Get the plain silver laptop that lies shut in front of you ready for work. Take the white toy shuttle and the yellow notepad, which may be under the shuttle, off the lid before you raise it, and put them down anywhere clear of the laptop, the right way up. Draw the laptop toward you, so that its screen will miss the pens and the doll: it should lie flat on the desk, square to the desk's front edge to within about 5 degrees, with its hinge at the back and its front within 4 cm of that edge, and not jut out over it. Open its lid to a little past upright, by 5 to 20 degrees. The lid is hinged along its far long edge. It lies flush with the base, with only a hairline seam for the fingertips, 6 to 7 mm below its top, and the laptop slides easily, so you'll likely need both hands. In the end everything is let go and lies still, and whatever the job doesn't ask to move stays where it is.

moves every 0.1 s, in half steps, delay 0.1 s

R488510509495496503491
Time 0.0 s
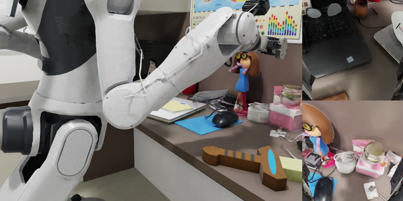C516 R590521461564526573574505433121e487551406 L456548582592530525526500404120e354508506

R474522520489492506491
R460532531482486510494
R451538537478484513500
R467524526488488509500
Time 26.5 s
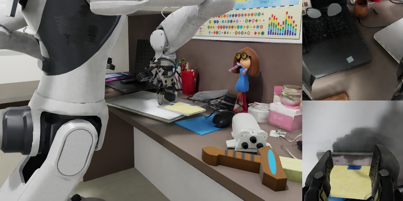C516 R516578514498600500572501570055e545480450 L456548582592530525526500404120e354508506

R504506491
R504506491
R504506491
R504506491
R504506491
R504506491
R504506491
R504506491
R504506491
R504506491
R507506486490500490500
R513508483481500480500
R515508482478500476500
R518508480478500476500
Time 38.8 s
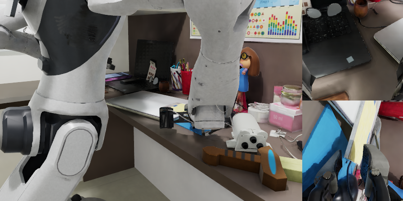C516 R537578475495539592504408539028e533489377 L456548582592530525526500404120e354508506

R499500515
R499498513
R499500506500500500472
R500500502500500500472
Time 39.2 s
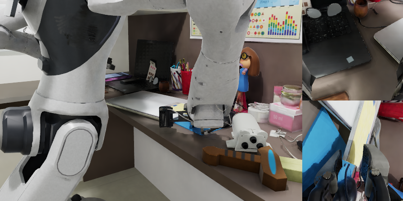C516 R537578477495539592504408539022e534489378 L456548582592530525526500404120e354508506

R500498502500500500484
R500500502498500500490
R500500500498500500490
R500502500500500500490
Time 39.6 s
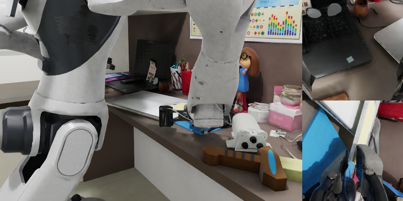C516 R537578477495539592504408539011e534489378 L456548582592530525526500404120e354508506

hold
hold
hold
hold
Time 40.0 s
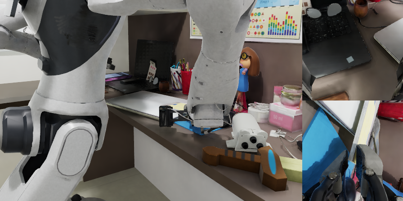C516 R537578477495539592504408539011e534489378 L456548582592530525526500404120e354508506

R500492500502500502490
R500484500506500501490
R500468500516500500490
R500456502523500501490
R500454500521500502492
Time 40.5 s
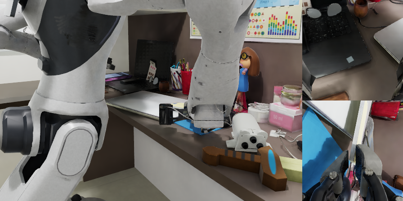C516 R537574477494532595504405532008e533489377 L456548582592530525526500404120e354508506

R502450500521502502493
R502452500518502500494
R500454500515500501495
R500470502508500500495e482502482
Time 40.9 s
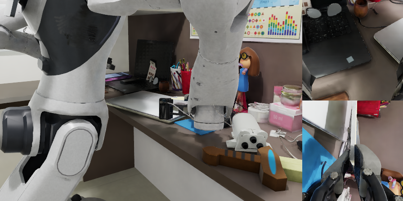C516 R537567477495521598505402521006e532489375 L456548582592530525526500404120e354508506

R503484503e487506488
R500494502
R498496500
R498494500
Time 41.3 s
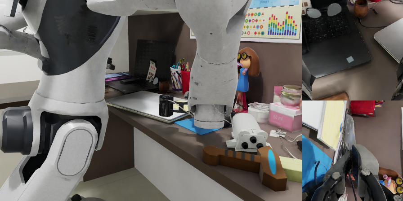C516 R537564477495518598505402518000e529490372 L456548582592530525526500404120e354508506

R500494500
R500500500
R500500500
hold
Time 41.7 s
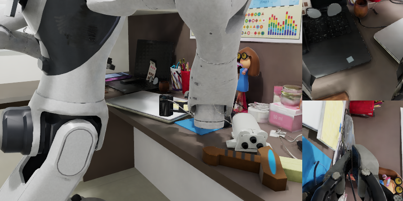C516 R537563477495518598505402518000e529489372 L456548582592530525526500404120e354508506

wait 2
R499500506489504505540
R500502510477508509540
R502494518474512510540
R503492522472514510536
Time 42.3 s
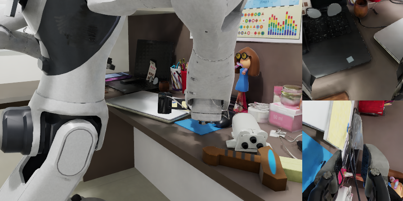C516 R537565478497530595510405530034e527488370 L456548582592530525526500404120e354508506

R501490524470516513523
R501490522470516513511
R499490523470514513500
R499492523468514513500
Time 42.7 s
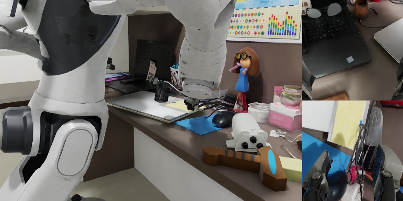C516 R537566481504552585524417550063e524487367 L456548582592530525526500404120e354508506

R499492525468512511500
R498490527470512511500
R498492527470512511500
R495494526468510511500
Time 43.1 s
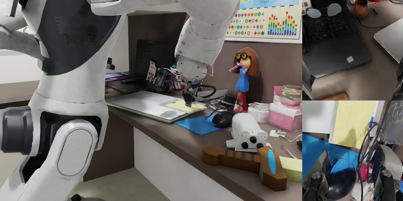C516 R537565485507572569538434565063e530485373 L456548582592530525526500404120e354508506

R497496525468510511500e553492566
R500496527468512511500e551494575
R501504534468514513500
R505506542468512513500
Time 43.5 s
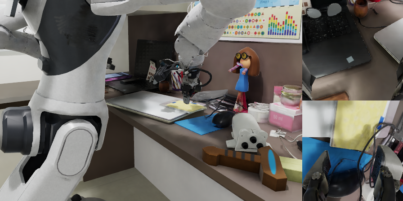C516 R537566490505587549550456574063e541482387 L456548582592530525526500404120e354508506

R510506545466512512500
R512506546466512512500
R511506549468512511500
R513508548468512511500
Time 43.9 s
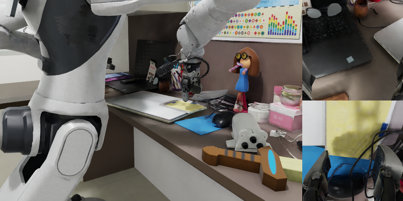C516 R538568498499597525561481577063e549479410 L456548582592530525526500404120e354508506

R513508548466514512500
R513508548465514510500
R512508544467514509500e486508612
R511510539472512510500e480516597
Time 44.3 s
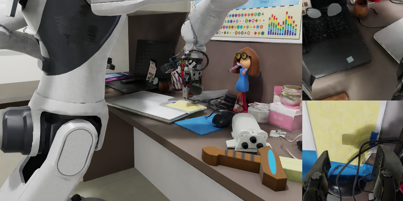C516 R540569507491600500569506572063e550477433 L456548582592530525526500404120e354508506

R506510527481508508500
R503514516489506505500
R501520506491504504500
R501520504493504504500
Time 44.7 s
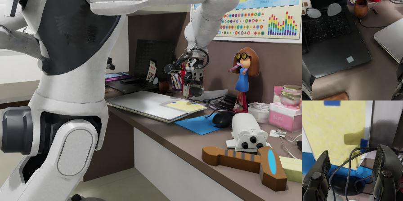C516 R541572512486598488572518567063e547480446 L456548582592530525526500404120e354508506

R500518502492504502500
R500514500494502501500
R498514500
R498514500
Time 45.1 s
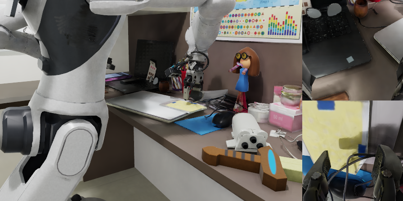C516 R542575512485598485573522565063e545482450 L456548582592530525526500404120e354508506

R498514500
R498508500
Re498494509
Re497494507
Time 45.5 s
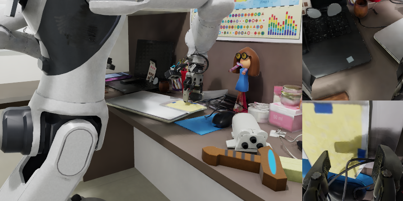C516 R541577512485598484573522564063e545483450 L456548582592530525526500404120e354508506

hold
hold
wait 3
R494498493
R487498487
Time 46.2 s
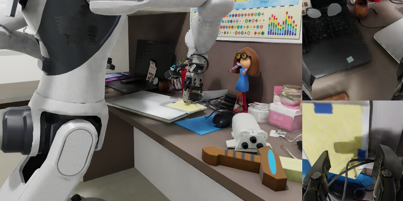C516 R541577512485598484573522564063e545482450 L456548582592530525526500404120e354508506

R478500476498502500500
R473502471498504500500
R463500461498506500500
R453500453500508500500
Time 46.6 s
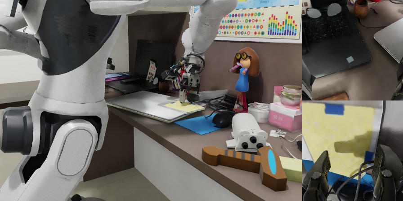C516 R538577509484597484574522563063e546481448 L456548582592530525526500404120e354508506

R448500448500506502500
R448500448500506502500
R450500450500506500500
R450500450500506500500
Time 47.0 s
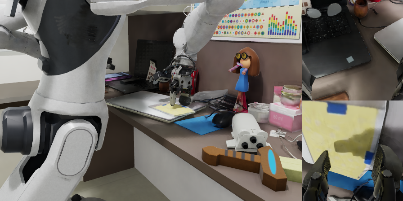C516 R527577498483597485578523558063e549479439 L456548582592530525526500404120e354508506

R460500460
R470500468500504500500e505508474
R484500481e502508483
R487502488
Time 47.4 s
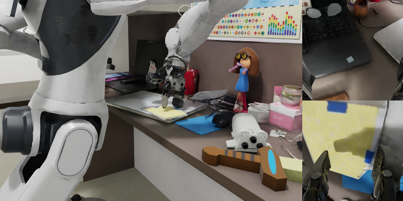C516 R520577491483597486580522556063e550479434 L456548582592530525526500404120e354508506

R498490498
R503480503
R485482524495500489500
R463492539493498479500
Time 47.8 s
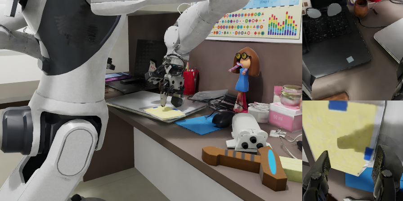C516 R519575491484598485581522554063e549478435 L456548582592530525526500404120e354508506

R441498548492496475500
R441504548490496474500
R447504540491496479500e453486604
R456506534494498483500e450480589
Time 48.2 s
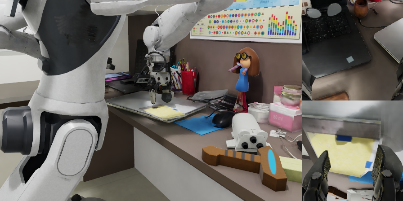C516 R508574500501598479583511554063e544478453 L456548582592530525526500404120e354508506

R472504529496498480500
R473504524495498485500
R476504520495498489500
R481504516498500490500e460480544
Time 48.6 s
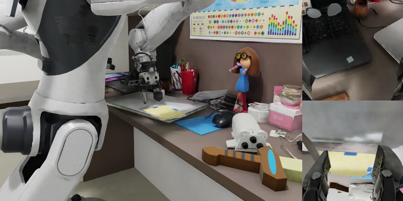C516 R502575505512596476584503555063e535475467 L456548582592530525526500404120e354508506

R486502511e467472534
R498504509499498494500
R499508506
R495512503499500496500
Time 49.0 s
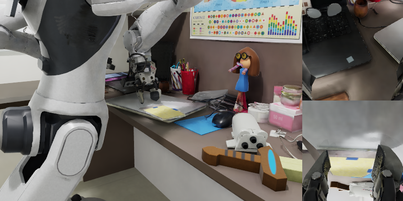C516 R499576508516595475583501555063e530473473 L456548582592530525526500404120e354508506

R496510501
R498510500e488498511
R500514502e490498510
R502510500
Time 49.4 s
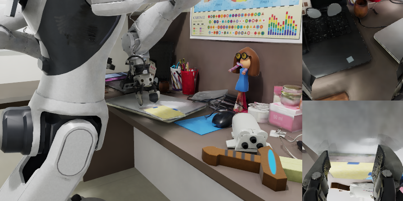C516 R498578508517595474584500555063e528474475 L456548582592530525526500404120e354508506

hold
hold
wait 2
R504500489
R507500478
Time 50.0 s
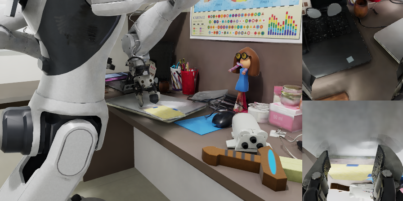C516 R499579508517595474583500555063e528473475 L456548582592530525526500404120e354508506

R518500469
R527500465
R536500457
R542500450
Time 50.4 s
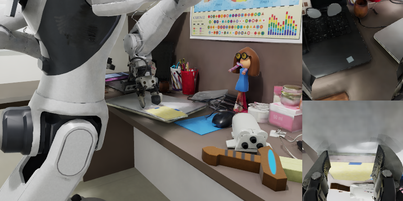C516 R501579503516595475583500555063e530472472 L456548582592530525526500404120e354508506

R500500500
R500500500500500500500
R488500511
R505500495
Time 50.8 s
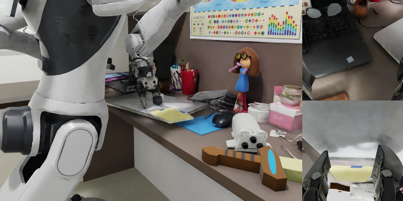C516 R502579501516595475583500555063e532471470 L456548582592530525526500404120e354508506

hold
hold
R510498498511500506500
R518498496521502512500
R523498483514504509500
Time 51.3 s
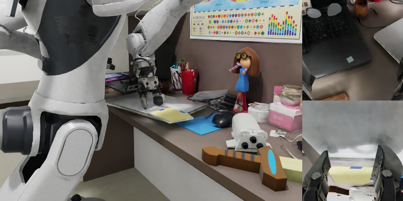C516 R503579500513597480583500556063e534470467 L456548582592530525526500404120e354508506

R522500477505502505500
R519500473
R522500471
R524500468500498500500
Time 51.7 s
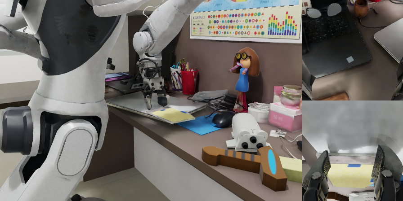C516 R507578497509598485584500555063e539468460 L456548582592530525526500404120e354508506

R524502468500494500500
R523502466498492498500
R521502467498492498500e513500475
R515504476e510504481
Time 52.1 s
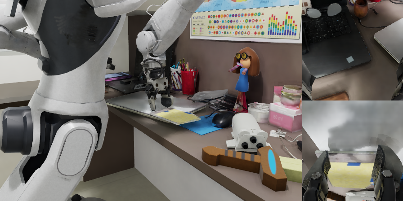C516 R511578492509599487581500558063e541466455 L456548582592530525526500404120e354508506

R500500500500500500500
R500500500500500500500
hold
hold
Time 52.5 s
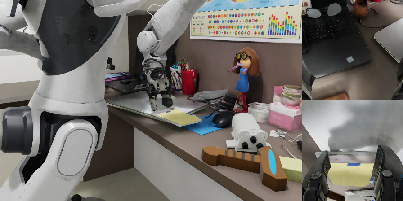C516 R511578491510599487581500559063e542466453 L456548582592530525526500404120e354508506

hold
hold
R500494500
R500486500
R500480500
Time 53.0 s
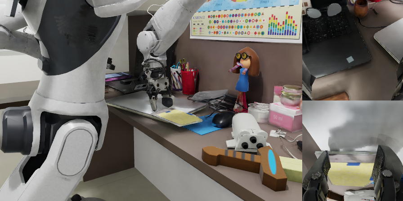C516 R511577491510599487580500560063e542466453 L456548582592530525526500404120e354508506

R500478500
R502476500500496500526
R502476500498490502526
R503480497497478503518
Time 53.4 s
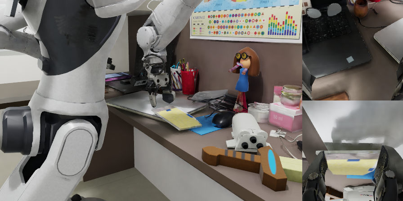C516 R511573491510599487579500562078e542463451 L456548582592530525526500404120e354508506

R505482495497468505500
R507484492497462505500
R508484492497462505500
R508490492497462503500e506500482
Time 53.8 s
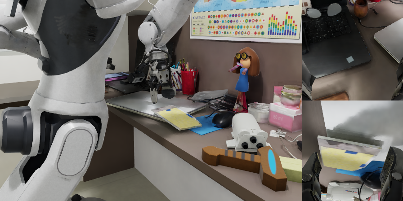C516 R512570490510599486561505579089e542460449 L456548582592530525526500404120e354508506

R508496492497462503500e509508484
R504500491495462507500
R505500493495462507500
R508500492495464505500
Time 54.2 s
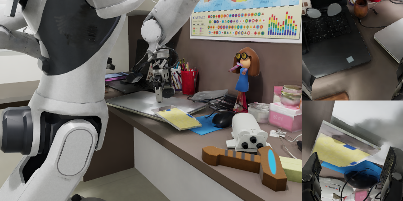C516 R513569488510599486536509593089e543459446 L456548582592530525526500404120e354508506

R508500490495464505500
R508500490495462505500
R508500492497462505500
R507502492497462505500
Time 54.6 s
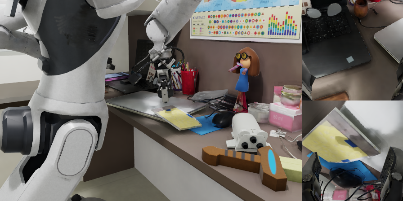C516 R515569487511598485512513598089e544460444 L456548582592530525526500404120e354508506

R504502491495462505500
R504502491495464505500
R504500491495464507500e503502487
R504500491495462507500e489468506
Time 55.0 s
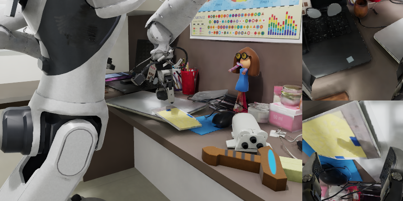C516 R516569485512598485483517597089e546462441 L456548582592530525526500404120e354508506

R510500492495462505500
R512504491495464503500
R508508492497468503500e487478515
R505516495498480500500e485482524
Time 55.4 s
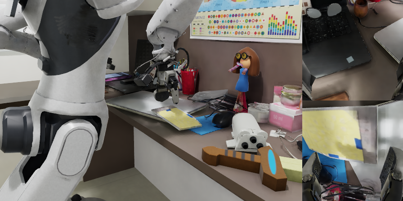C516 R517570483511598485454518587089e544457442 L456548582592530525526500404120e354508506

R503520497498490500500
R502522500
R500518502500498500500e481486533
R498516500500496500500e474476541
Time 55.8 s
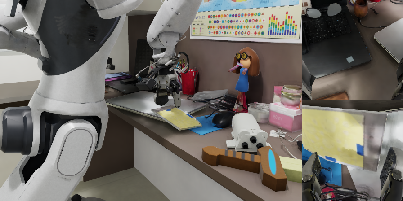C516 R517574482511598485448518583089e542456446 L456548582592530525526500404120e354508506

R506508499
R504510501
R503512503e476484532
R500512502e469476537
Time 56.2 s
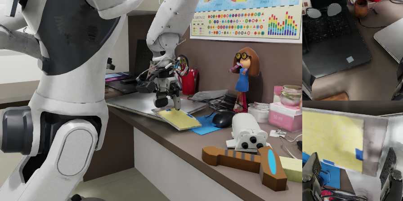C516 R517576482511598485446519582089e539453451 L456548582592530525526500404120e354508506

R506504499
hold
hold
hold
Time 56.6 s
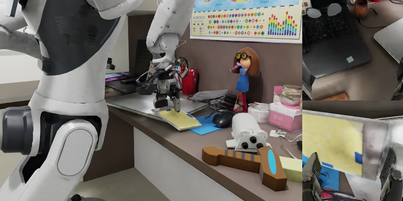C516 R517577482512598485446519582089e535451455 L456548582592530525526500404120e354508506

R510500490
R518500478
R521500467e494480489
R521500465e492478492
R526498461500502498500
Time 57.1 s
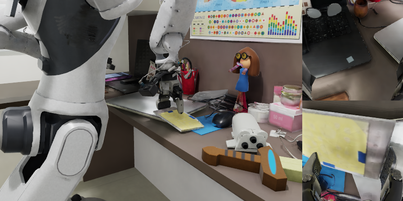C516 R520578478511598485446518582089e535449452 L456548582592530525526500404120e354508506

R524498460
R522500460500504500500
R522500460
R513500475
